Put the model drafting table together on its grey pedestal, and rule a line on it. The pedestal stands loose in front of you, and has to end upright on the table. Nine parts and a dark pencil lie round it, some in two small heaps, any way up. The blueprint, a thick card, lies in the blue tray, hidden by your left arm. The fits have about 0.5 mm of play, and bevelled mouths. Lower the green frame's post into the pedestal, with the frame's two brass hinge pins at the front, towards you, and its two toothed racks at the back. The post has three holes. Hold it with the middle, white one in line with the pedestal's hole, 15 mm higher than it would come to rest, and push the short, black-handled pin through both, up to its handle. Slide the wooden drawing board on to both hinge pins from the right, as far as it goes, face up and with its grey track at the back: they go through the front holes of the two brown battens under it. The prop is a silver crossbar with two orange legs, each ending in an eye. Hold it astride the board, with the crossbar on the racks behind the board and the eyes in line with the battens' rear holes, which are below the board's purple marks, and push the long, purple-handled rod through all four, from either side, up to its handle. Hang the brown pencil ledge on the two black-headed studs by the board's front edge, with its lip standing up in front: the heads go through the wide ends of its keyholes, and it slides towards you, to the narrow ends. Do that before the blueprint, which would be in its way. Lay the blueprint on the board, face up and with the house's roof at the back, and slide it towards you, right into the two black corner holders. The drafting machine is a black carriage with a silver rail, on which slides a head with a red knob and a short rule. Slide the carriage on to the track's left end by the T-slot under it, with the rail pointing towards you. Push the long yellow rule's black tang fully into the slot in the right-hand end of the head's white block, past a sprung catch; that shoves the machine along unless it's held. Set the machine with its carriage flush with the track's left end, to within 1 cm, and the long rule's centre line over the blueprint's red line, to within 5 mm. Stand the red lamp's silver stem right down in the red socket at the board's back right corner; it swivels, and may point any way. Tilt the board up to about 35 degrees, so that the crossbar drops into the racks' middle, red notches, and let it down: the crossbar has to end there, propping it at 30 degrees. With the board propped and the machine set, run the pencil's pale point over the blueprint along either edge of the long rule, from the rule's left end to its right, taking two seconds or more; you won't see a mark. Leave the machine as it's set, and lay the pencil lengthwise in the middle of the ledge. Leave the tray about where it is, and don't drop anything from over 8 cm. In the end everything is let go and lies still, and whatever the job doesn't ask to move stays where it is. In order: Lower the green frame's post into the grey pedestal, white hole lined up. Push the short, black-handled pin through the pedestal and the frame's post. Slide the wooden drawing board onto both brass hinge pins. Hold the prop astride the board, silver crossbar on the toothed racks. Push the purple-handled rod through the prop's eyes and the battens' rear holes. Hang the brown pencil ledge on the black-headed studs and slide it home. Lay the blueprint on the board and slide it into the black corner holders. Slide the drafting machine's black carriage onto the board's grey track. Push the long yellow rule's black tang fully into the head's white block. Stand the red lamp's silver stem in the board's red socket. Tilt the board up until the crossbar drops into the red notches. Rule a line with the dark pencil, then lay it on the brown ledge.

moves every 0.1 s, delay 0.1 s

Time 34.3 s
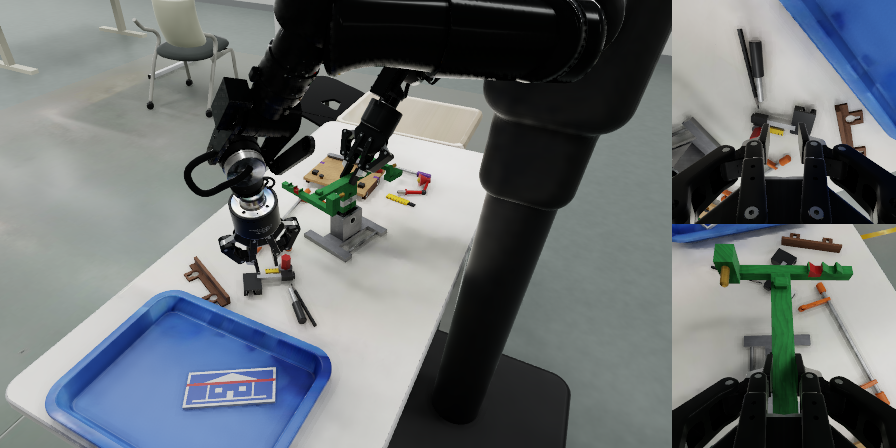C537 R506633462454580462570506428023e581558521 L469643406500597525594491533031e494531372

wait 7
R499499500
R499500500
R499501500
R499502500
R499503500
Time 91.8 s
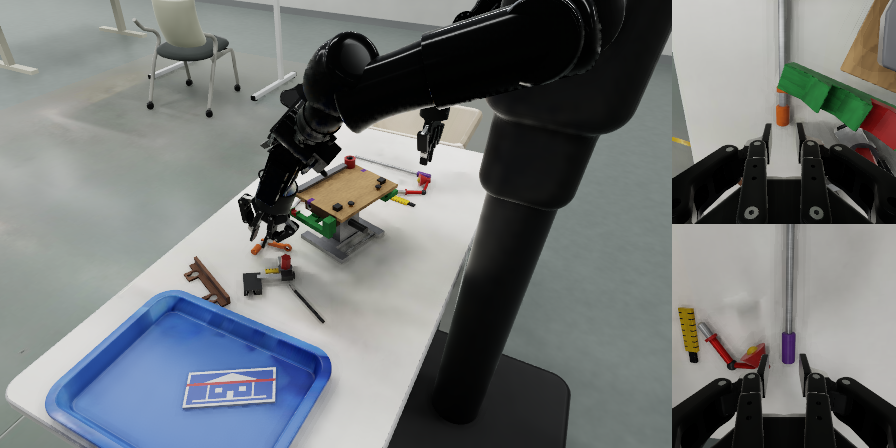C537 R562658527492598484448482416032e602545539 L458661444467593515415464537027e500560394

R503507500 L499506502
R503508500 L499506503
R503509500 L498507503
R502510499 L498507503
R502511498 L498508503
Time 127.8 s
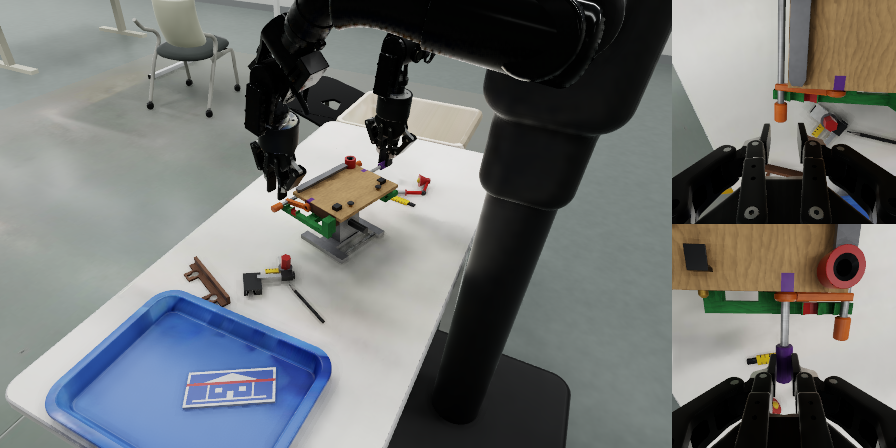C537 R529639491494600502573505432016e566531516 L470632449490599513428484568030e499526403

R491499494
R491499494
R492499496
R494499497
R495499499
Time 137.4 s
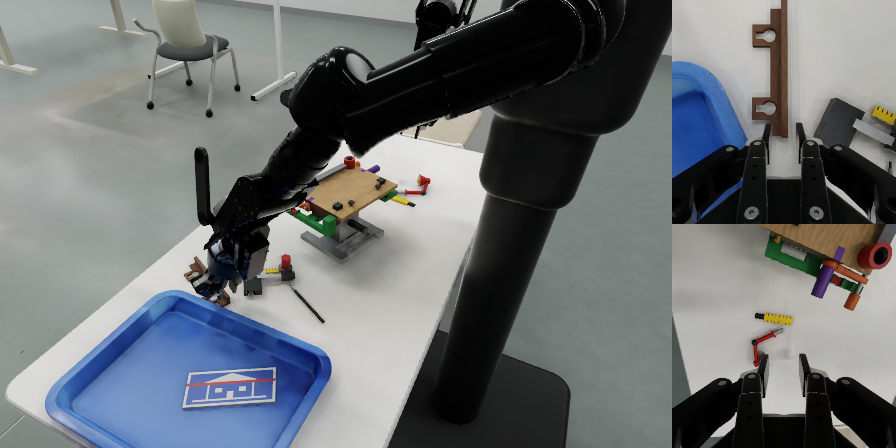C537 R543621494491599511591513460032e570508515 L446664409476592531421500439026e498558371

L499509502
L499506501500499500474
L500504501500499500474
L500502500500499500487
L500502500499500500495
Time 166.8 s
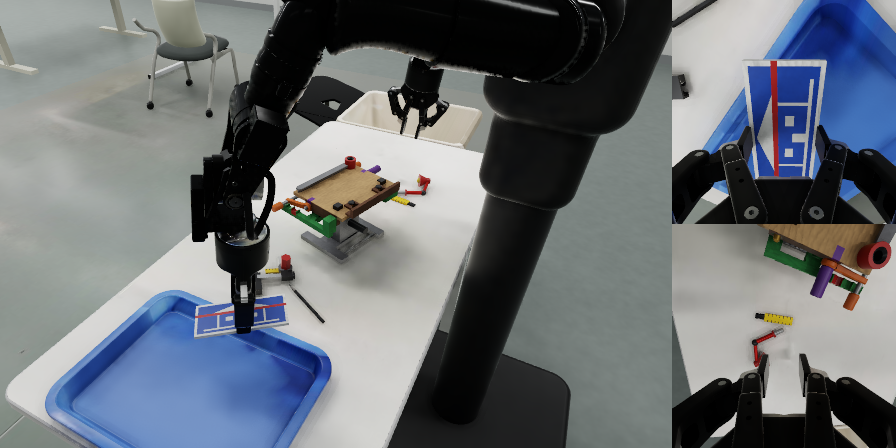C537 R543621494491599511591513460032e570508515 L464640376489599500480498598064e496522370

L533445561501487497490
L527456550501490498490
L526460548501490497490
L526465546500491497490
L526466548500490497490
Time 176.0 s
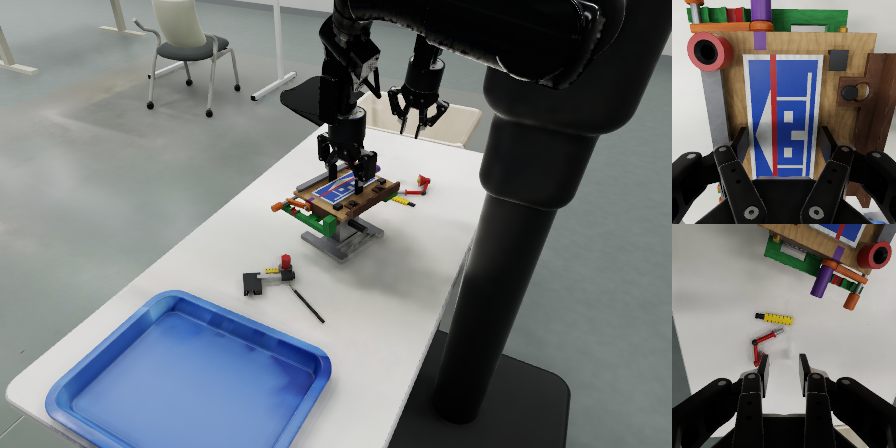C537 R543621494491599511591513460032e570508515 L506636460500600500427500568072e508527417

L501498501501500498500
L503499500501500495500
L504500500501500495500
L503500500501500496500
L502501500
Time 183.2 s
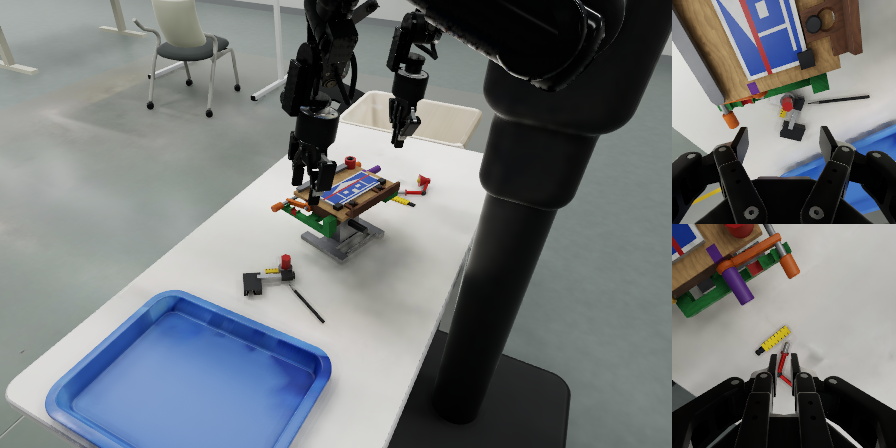C537 R537632501489599500524502403016e575522526 L483628436481598493456497590072e505514407

R496516505498521500500 L465534470496513508500
R497513504498517500500 L472528476497511506500
R497514504498518500493e495509496 L473532477497511506500e488528492
R496515504498518499493e493509494 L473536477497511506500e487533491
R496517504498520499500 L471541475497512507500
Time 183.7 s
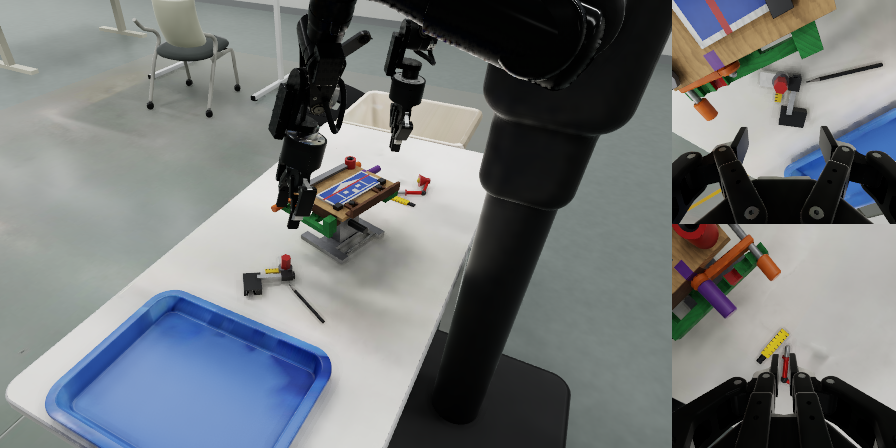C537 R536635502489599499506500400008e575525526 L475637429473596492467498594072e502521407

R497514504499516499500 L476534479498509505500
R497516505499518499500 L476537479498509505500
R497518505499520499500 L476541480498509505500
R497519506499520498500e491511491 L477541481498508505500e492542488
R496523506499524498500e489515488 L479544485498507504500e493547488
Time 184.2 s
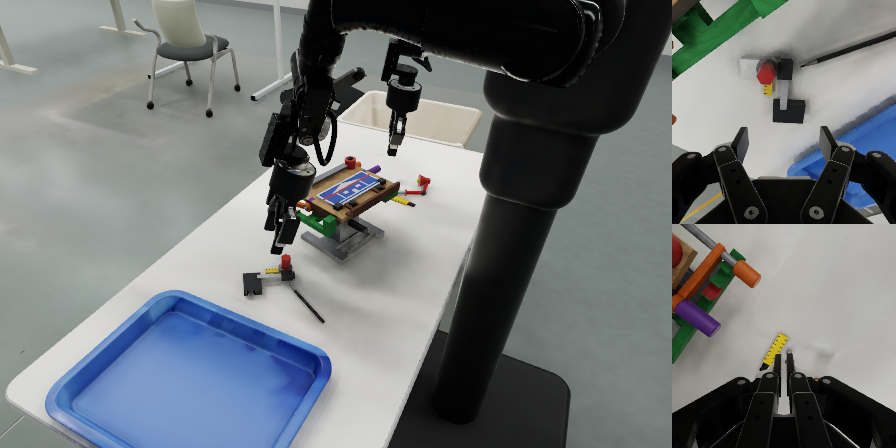C537 R534640504490599500486499401007e572529524 L467649422467594493476499597072e499532404

R495526507499527497500 L480546488499505503500
R495530508499530497493 L484536491500503502500
R494533508499532496493 L489526493
R495536508499531496500 L494516496
R495537506499529496500e490533481 L497510498
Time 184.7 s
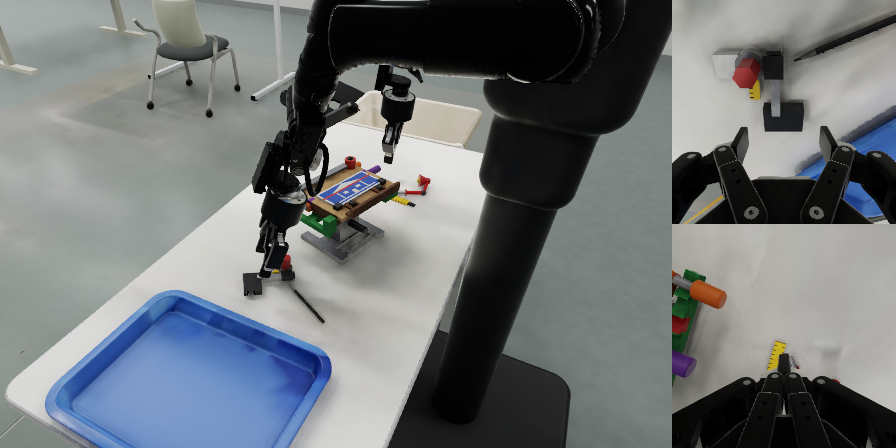C537 R533649506493600502459499409000e570535520 L463658420465593493479500598072e498541402

R495535505499525497500e491531480 L498506499
R497528503499519498500 L499504500e497507491
R498525503500513498500 L499502501e497505491
R499522501500509499500
R499519500500506499500
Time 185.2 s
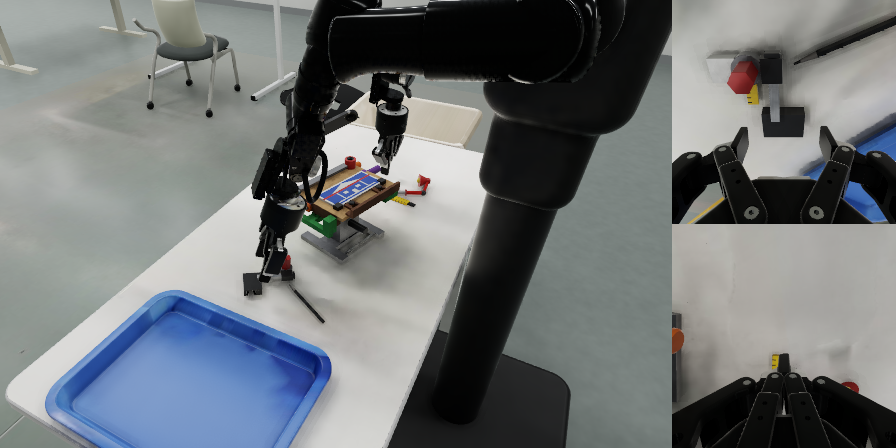C537 R532656507496600502444500417000e568542517 L463659420465593494480499598072e498544401

R500517500500504499500
R500515499
R501513499
R501512499
R501511499
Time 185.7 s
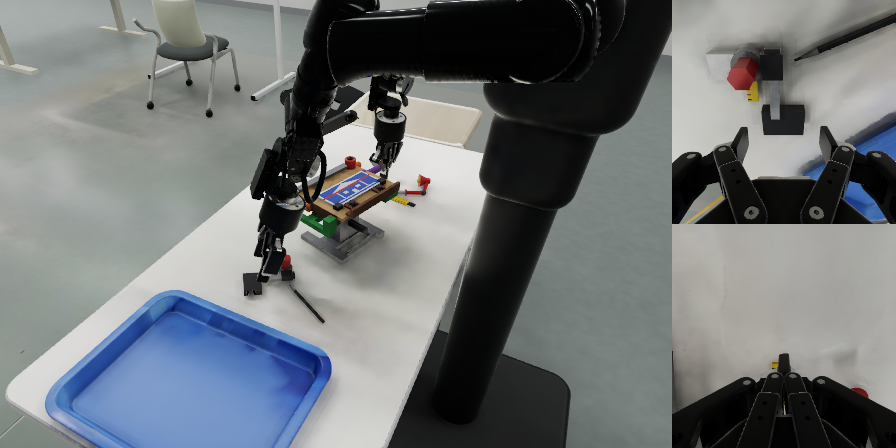C537 R531660507496600503441500419000e568546514 L462659419465593494480499598072e498544399

R501511499
R501508499 Le499501496
R501506499 Le499501496
R501504500
R501503500
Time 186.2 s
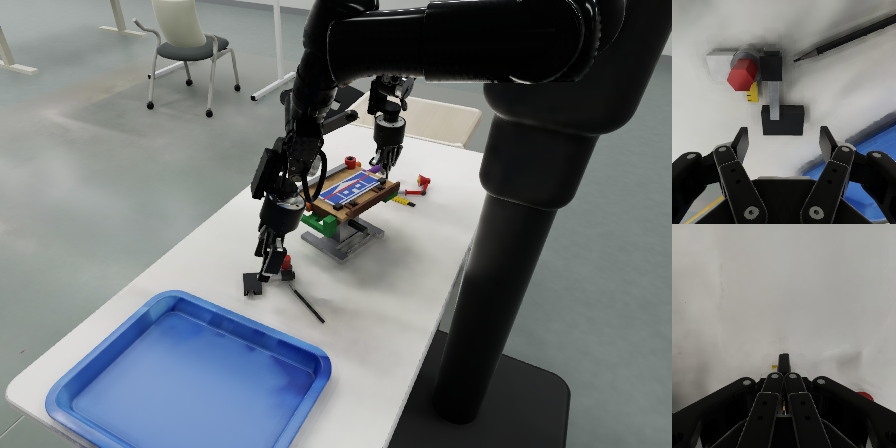C537 R531662507496600502441500419000e568548513 L462659420465593494480499598072e497544399

R501502500
L501502499
L501502499
hold
hold
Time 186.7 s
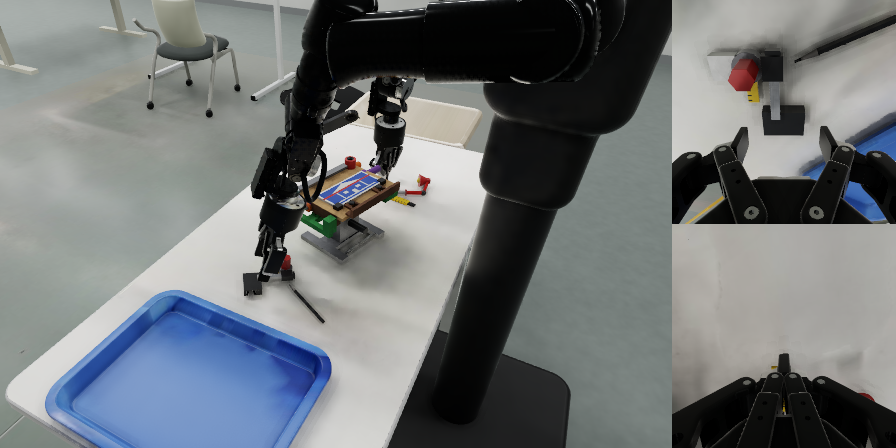C537 R532663507497600502441500419000e568549513 L463659420465593494480499598072e497544398

hold
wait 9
R498505500 L497506500
R497511498 L494513499
R496515497 L492520498
R497518493 L491526497
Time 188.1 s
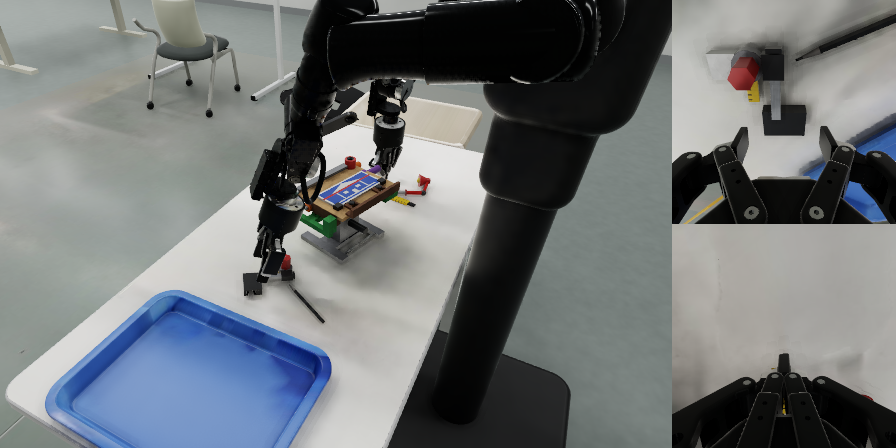C537 R531664507496600503441500419000e568550512 L461661420465593494480499598072e498547399

R498517494 L492523497
R499515494 L494520497
R500512495 L496514498
R501509496 L498510498
R502507496 L499507498499500500460
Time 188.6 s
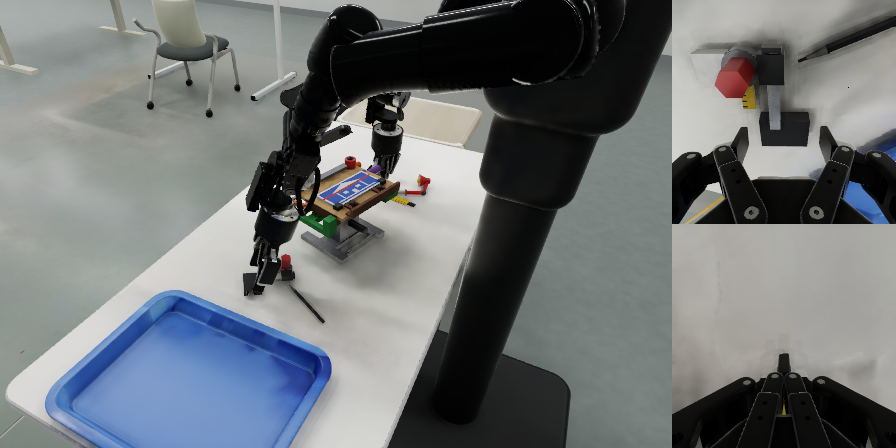C537 R530668506496600503441500419000e568554509 L459666419465593494480499598072e499552399

R502505497 L500505498499500500460
R502504497 L500504498499500499460
R502503498 L501503498499500499460
R502503498 L502503498499500499460
R502502498 L503503498499500499460
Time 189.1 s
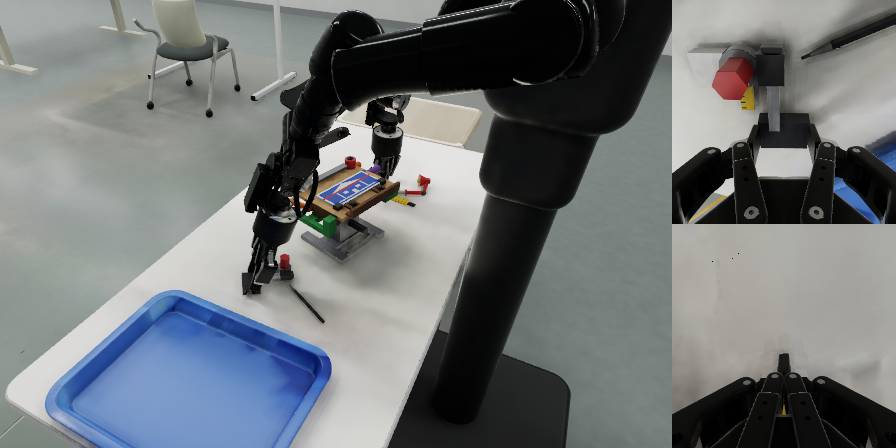C537 R530668506496600503441500419000e568555508 L458666420464593494480499598050e500553399

R505502496499500499500 L504501497e499501495
R508501494498500499500 L504500497e498500494
R513501491498500498500 L504494497
R517500488497500498500 L504488497
R519499488497500497500 L503481498
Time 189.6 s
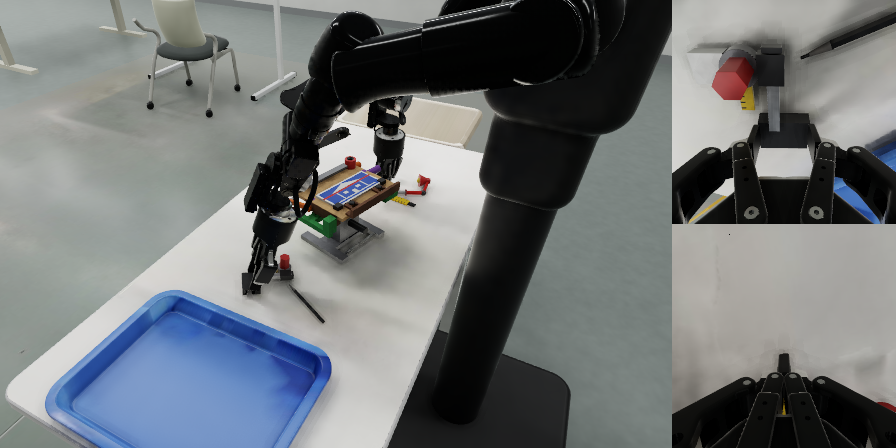C537 R534670503498600501442500419000e568555509 L459666419465593493480500598050e499552398

R520498486497501497500 L501474500
R519498486497501497500 L499476501
R518497486498501497500 L499482501
R515497489498501497500 L499488500
R512497491 L499492500
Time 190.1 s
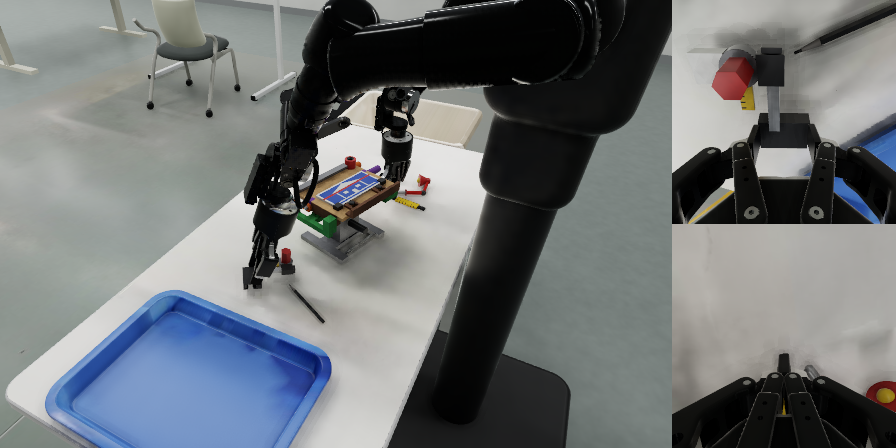C537 R539670499501600498442499419000e569554511 L459661419465594493480500598050e498548397

R507493494498500497500 L500494500
R503488497497500496500 L500495501
R503484496495500493514 L500496501
R505483496493501491514 L499498501
R505484496493501491511
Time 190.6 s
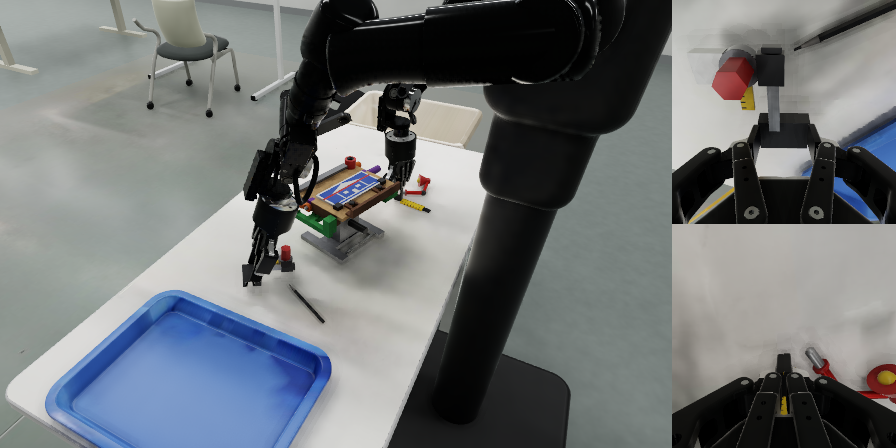C537 R542667497507600494442499419013e569553511 L459659419465593493480500598050e497546397

R505488496494501492518
R505491496495501493517
R505494496496500495510
R505496495496500495500
R506498494496500496500
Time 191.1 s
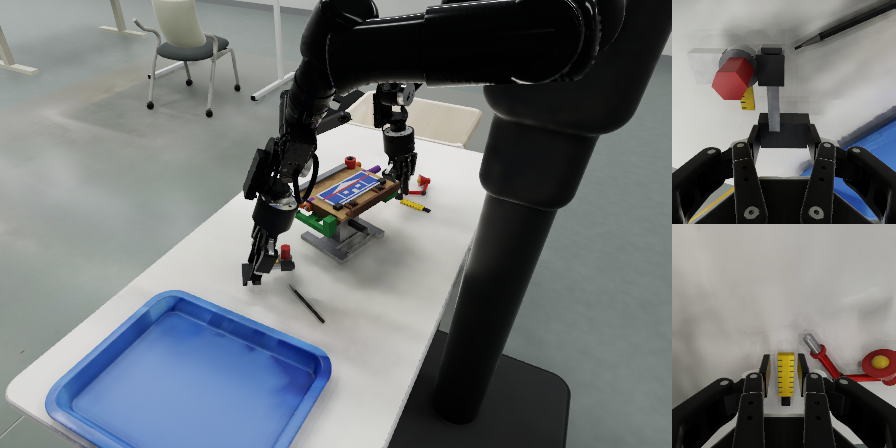C537 R543665496514599490441499419029e568552511 L459659419465593493480500598050e497546397

R507499494496500496500
R507500495497500496500e497500495 L502502499
R505500496498501497500e497499495 L502502499
R504500497 L502501499
R501499499
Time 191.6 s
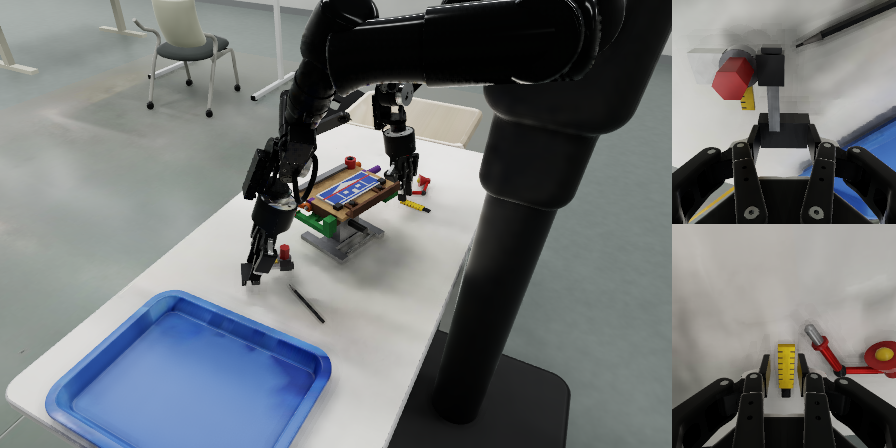C537 R546666495517598487441499419029e568553510 L459659419465593493480500598050e497546397

R499498500
R498497500
R497497500
R497498500
R498498500
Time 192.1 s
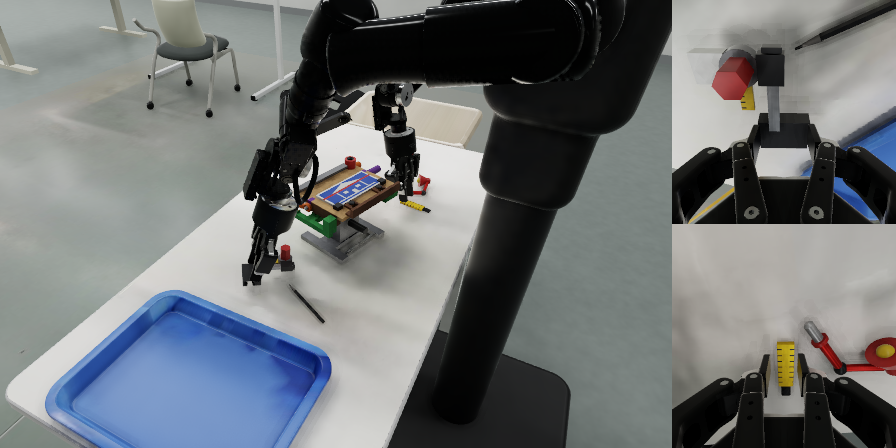C537 R545665495517598487441499419029e568553510 L459659419465594493480500598050e497546397

hold
hold
hold
hold
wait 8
R502504499
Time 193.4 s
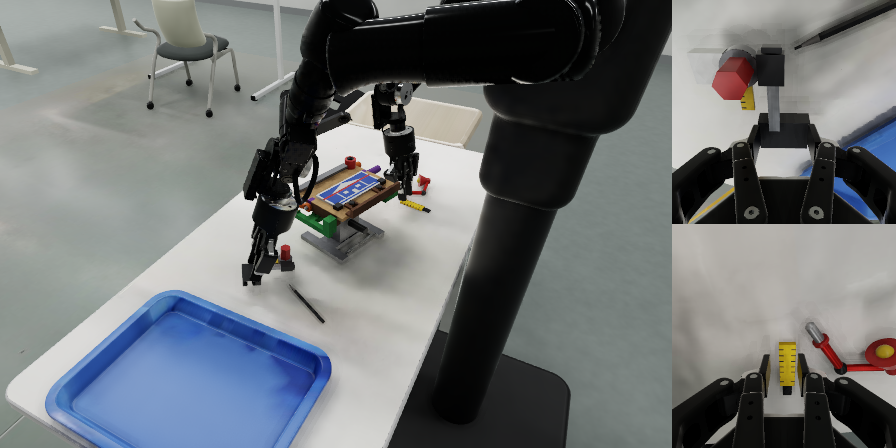C537 R545665495517598487441499419029e568553510 L459659419465593493480500598050e497546397

R504506499500501500500
R504509499
R503510498
R502509498
R501508498
R501507498
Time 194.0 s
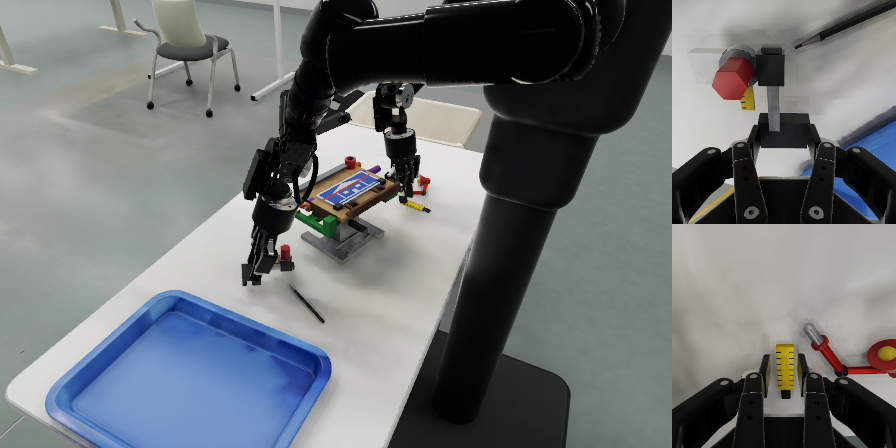C537 R546667495517598487440499420029e568554509 L459659419465593493480500598050e497546397

R501506498
R501504498
R500503498
R500502498499500500471
R500502498499500500471
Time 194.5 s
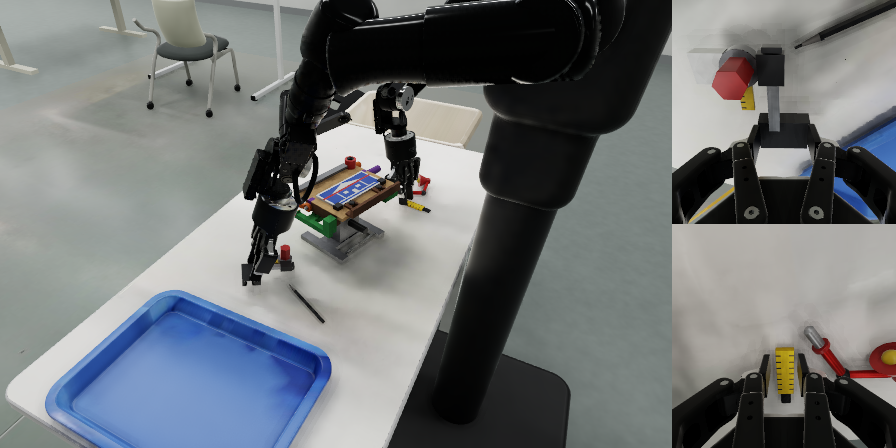C537 R546668495517598487440499420017e568555508 L459659419465593493480500598050e497546397

R500501498500500500484
R500501498500500500484
R501501499500500500484
R501500499
R501498499
R501492499
R500486499
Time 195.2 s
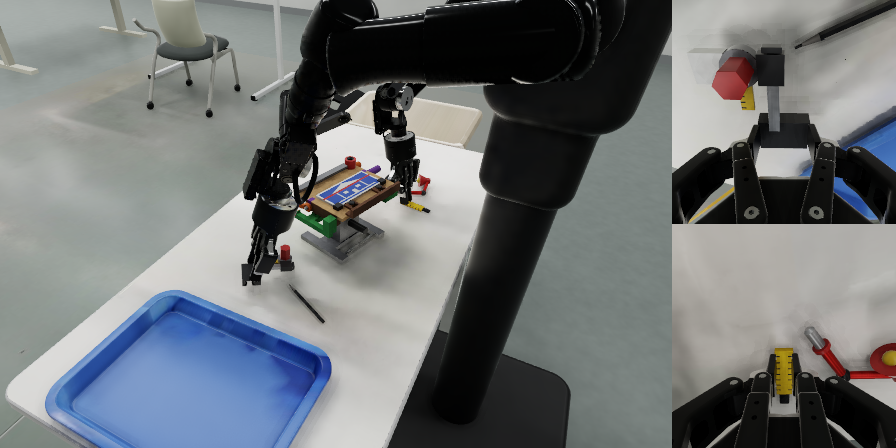C537 R546668495517598487440499420017e568555509 L459659419465593493480500598050e497546397

R500479499
R497473502
R497476501
R498482501
R498487501
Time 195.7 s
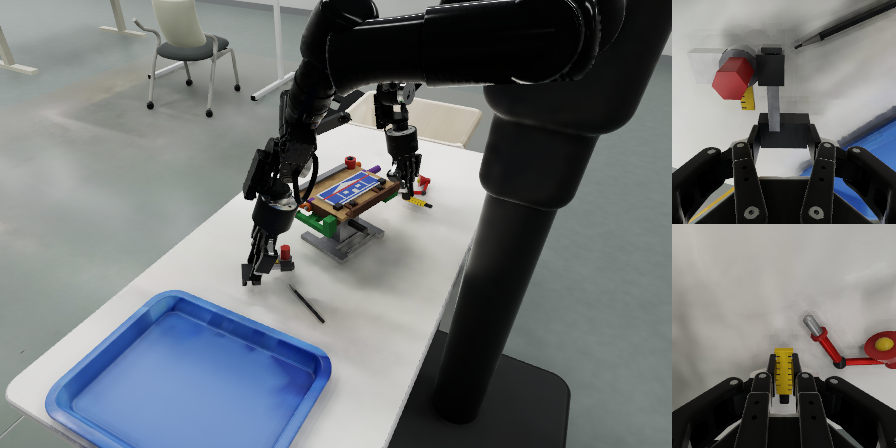C537 R547664494518597486440499420017e568551511 L459659419465593493480500598050e497546397

R498491501
R498493501
R497495501
R498496501
R498498501
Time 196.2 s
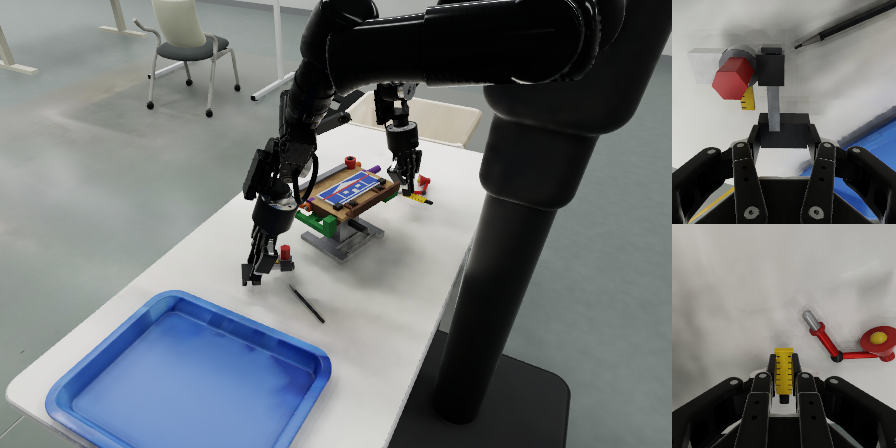C537 R546662494517598486440499420017e568548512 L459659419465593493480500598050e497546397

hold
hold
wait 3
R499490501498503501490 L500488500501502500490
R498479501496507502490 L500475499501505500490
R494472502492514503490 L499462500503512500490
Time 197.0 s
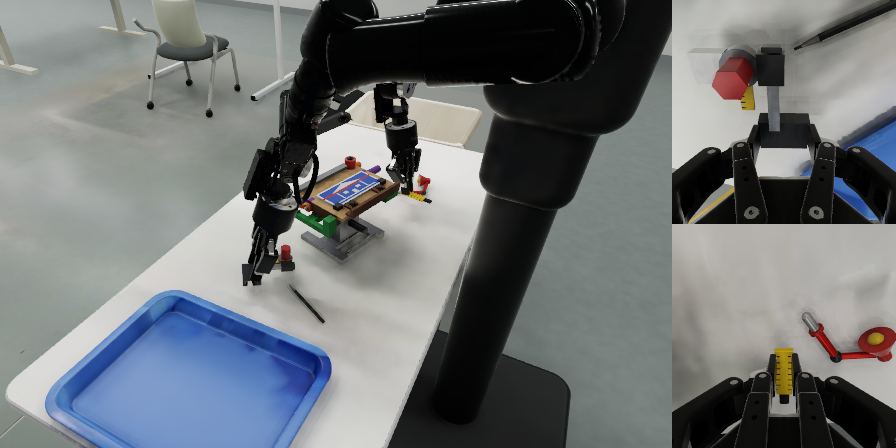C537 R546660495517598486439499421017e568546514 L460658419466594493481500598050e497544396

R490468503489520505490 L498452500505519501490
R488467504488524507490e515470530 L500450501507525501490
R487467505487527508490e518470531 L502450501508529500490
R486467505487530508490 L505453501509531499490
R486467507487531508490 L508456501509533498490
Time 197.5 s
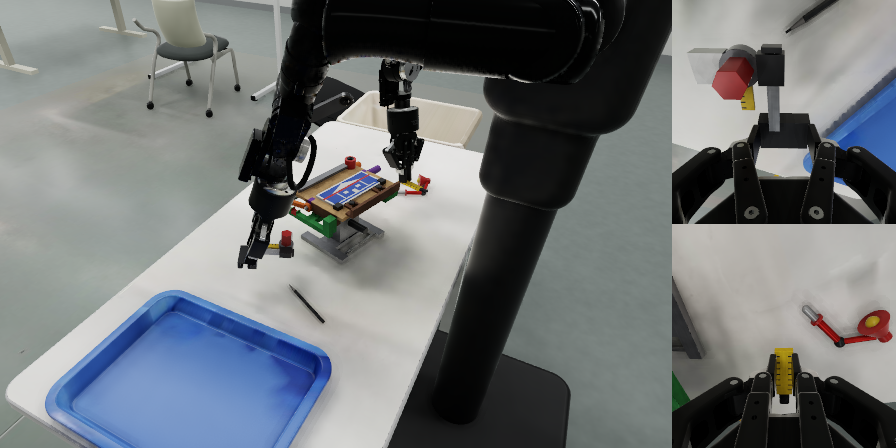C537 R543651496505596471422486439017e573539523 L459644419465593508505493600050e495531390

R485467507487532508490 L512460500509533497490
R485466508488533508490 L515464499508534496490
R484466507488534508490 L519470498507534495490
R484466508489534508490 L523475498506534495490
R484466508490535507490 L528480504503534495490
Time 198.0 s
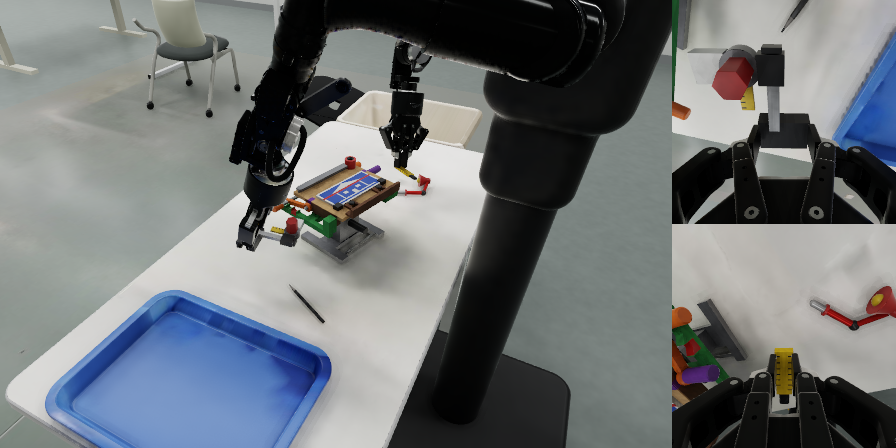C537 R539642498487591462409474469017e581533531 L463635420474593525537485592050e496521384

R484466508491535507490 L533485510500534496490
R485468508492533506490 L531486523496530498490
R487470508493530505490 L528487534492525500490
R488473507494528504490 L525488544490521502490
R489473507495527504490 L520488551489516504490
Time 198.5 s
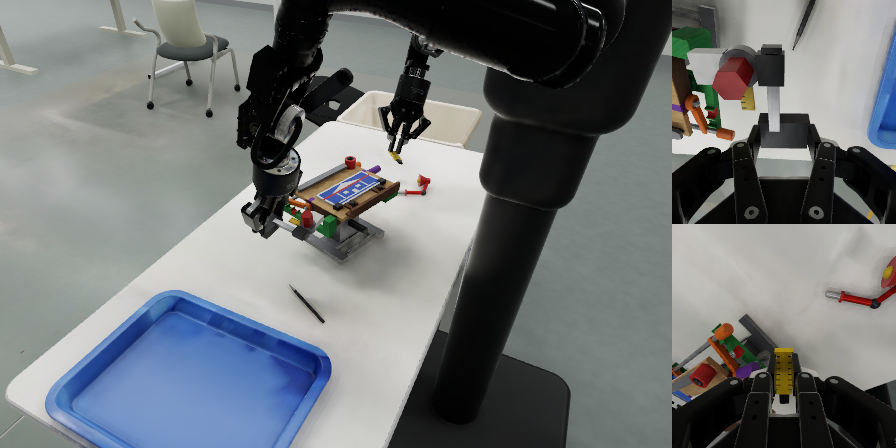C537 R535634500471588461405468498017e588529536 L470631425483595528559487580050e497517386

R489475506495526503490 L515488554490512505490
R490476506496524503490 L511488553491509505490e511498541
R493482505497519502490 L507490542493506504490e509500530
R493481505497519501490 L507496537495504503490
R493482505497519501490 L507501531497503502490
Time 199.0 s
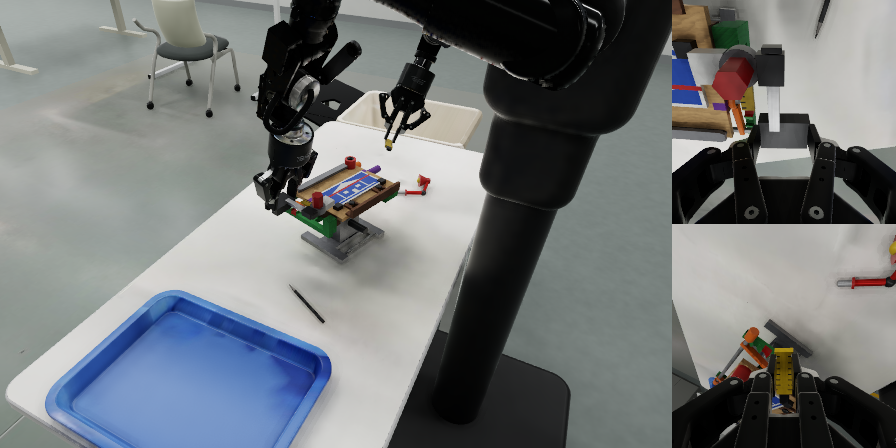C537 R532627502459585467409465522017e594525539 L474629439482596521567497574050e500516398

R493482504497519501490 L507504528498502502490
R493484504498517501490 L507506523
R494485503498516500490 L506506516
R495486503498514500490 L504504511
R495487503498513500490 L502503507
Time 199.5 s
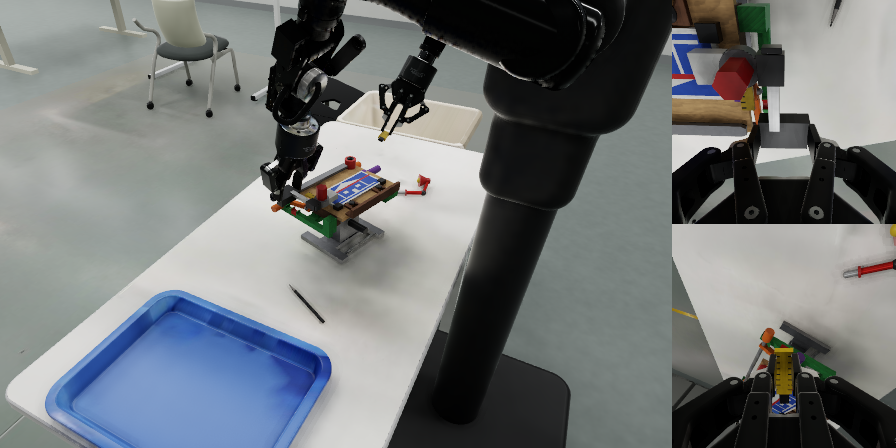C537 R530623503454584472414465537017e597524539 L476630445480596520568499573050e501518402

R496488503498511500490 L501502505e497506497
R496489502499510500490 L501501503e496506495
R496490502499510500490 L500501502
R497490502499509500490
R497492501499508500490
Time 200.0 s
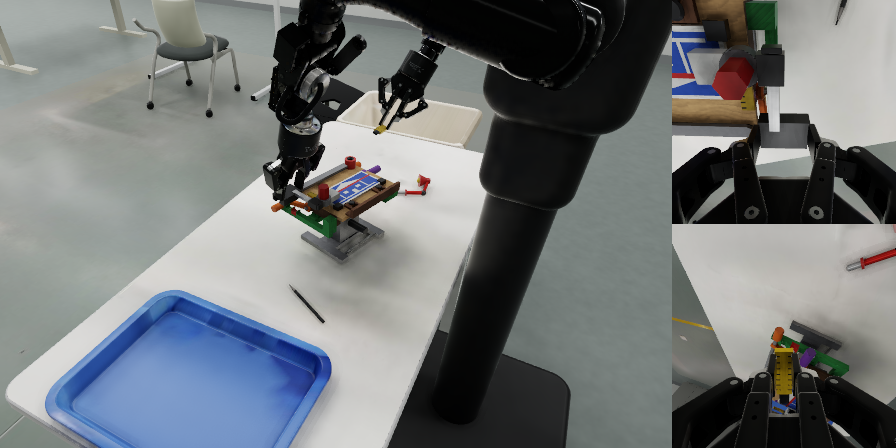C537 R529620504451584476418466547017e599523540 L476630446480596520568499573050e500519402

R498494501499505500490
R499496500500504500490
R500497500
R500498499
hold
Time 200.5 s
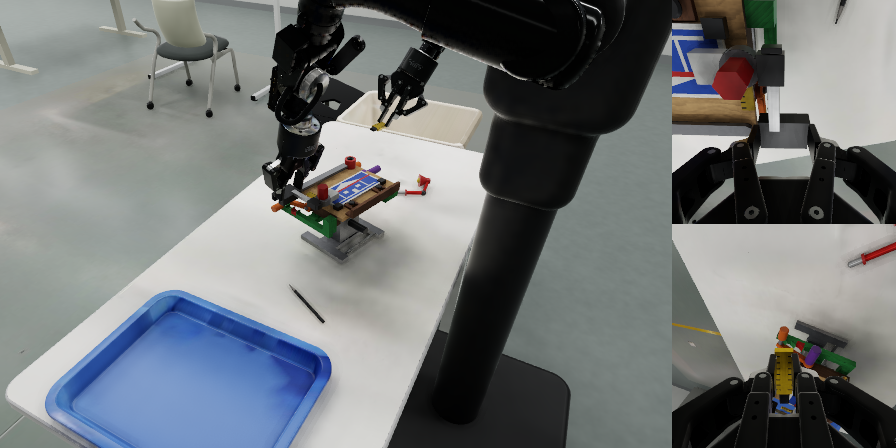C537 R528619505450584478420466550017e599522540 L476630446480596520568499573050e500520401

hold
hold
hold
hold
hold
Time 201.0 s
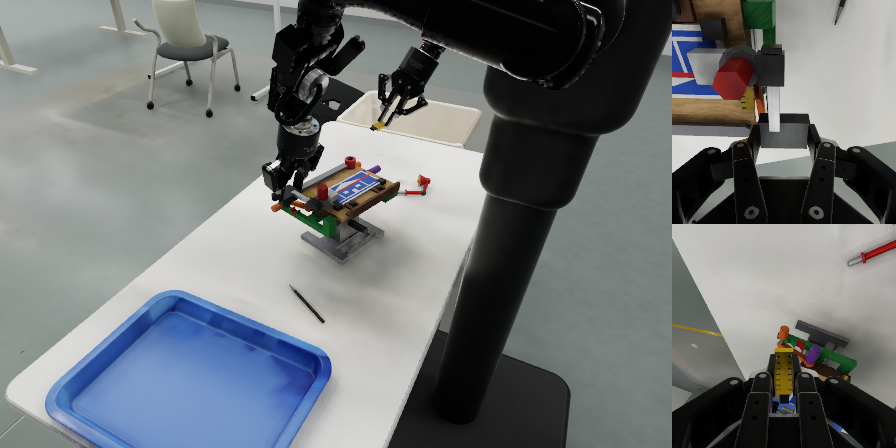C537 R528619504450584478421466550017e599522540 L476631446481596520568499573050e500520401

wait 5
L501501502498501499490
L503501503497502498490
L502501503497502498490
L502502504497502498490
L503503504498501498490
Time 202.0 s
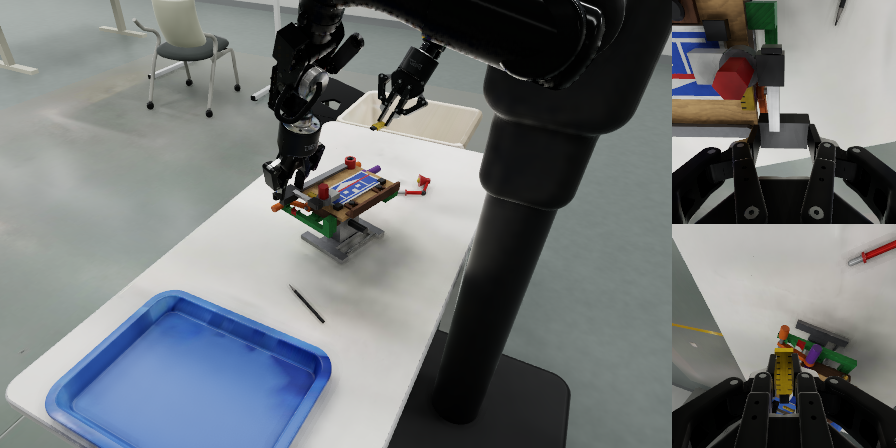C537 R528619504450584478421466550017e599522540 L477630447482597518569500572050e500520402

L503504504e497508499
L503504503e496509497
L502504502
L501503500
L501502500
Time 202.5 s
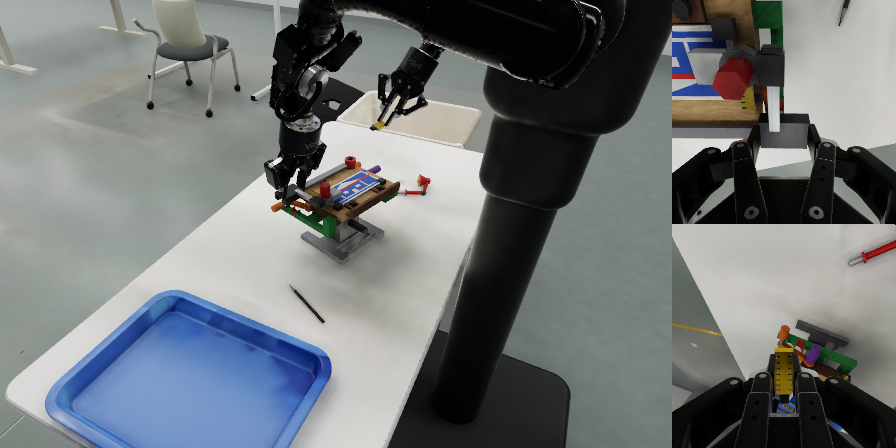C537 R528619504450584478421466550017e599522540 L478631448483597517570500572050e500521403

L501502501
L502502502
L503501502
L503501503
L504501504
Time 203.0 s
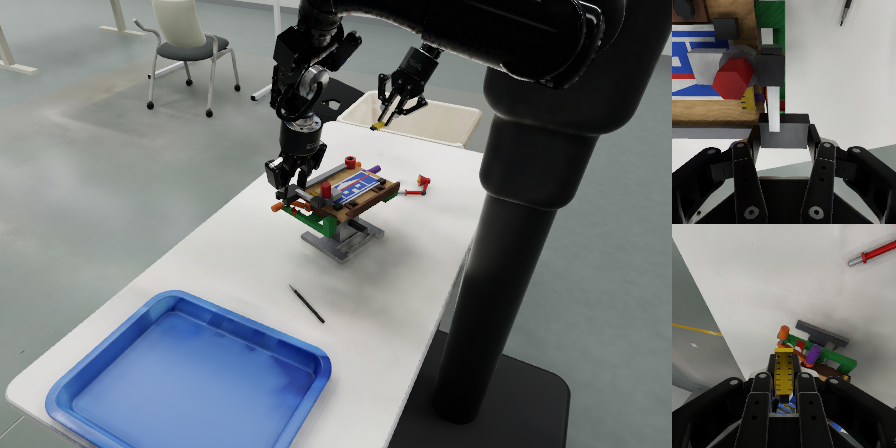C537 R528619504450584478420466550017e599522540 L478631449483597517570500572050e500522402

L505501505e498506498
L506501506e498506498
L507501506
L507501506
L507501506
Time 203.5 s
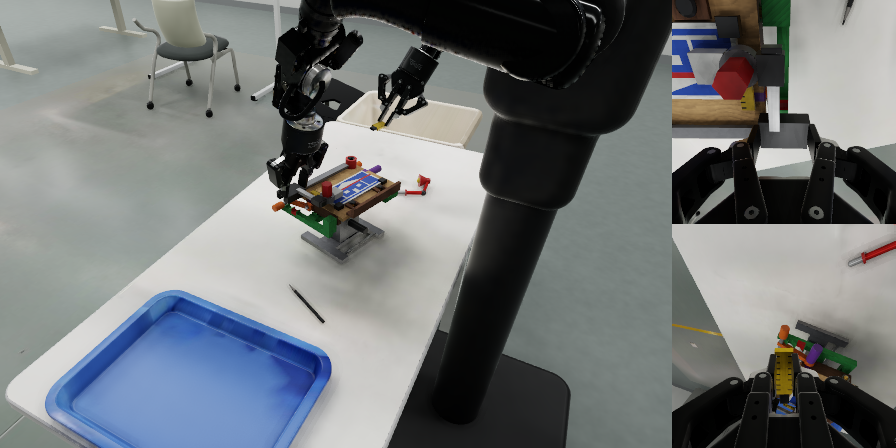C537 R528619504450584478421466550017e599522540 L478631449482597516569501572050e500523402

L507501505
L500500500500500500490
L500500500
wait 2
L499500499
L498500497
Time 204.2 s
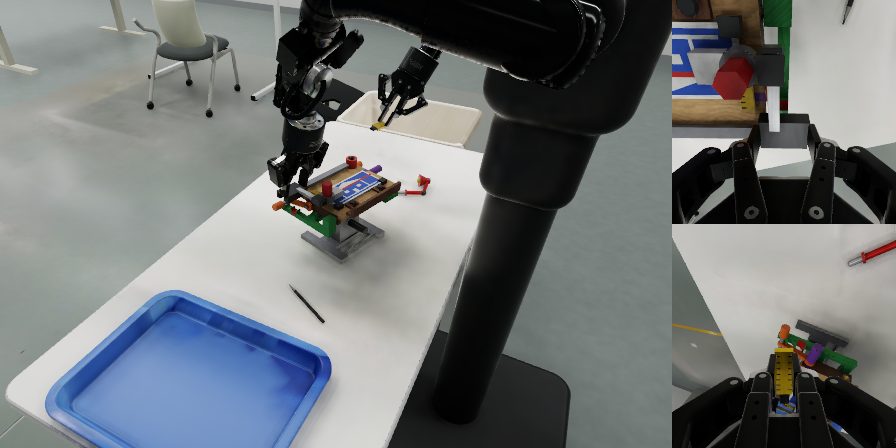C537 R528619504450584478420466550017e599522540 L478631450482597516569501572050e499523402

L498500497
L498500498
L498500498
L499501498
L499501498
L499501498
L499501498
L499501498
hold
